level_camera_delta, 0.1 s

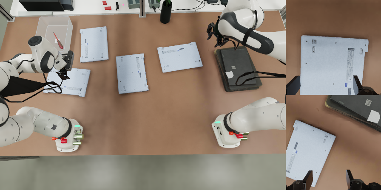R 408 880 616, 0 100 0, 54 0 -84, 62. L -509 1049 500, 2 100 -1, -3 -1 -100, 89. Camera 1221, -1 95 31, 100 1 0

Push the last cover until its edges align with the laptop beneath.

R500500500500500500499 L443440507498496503499
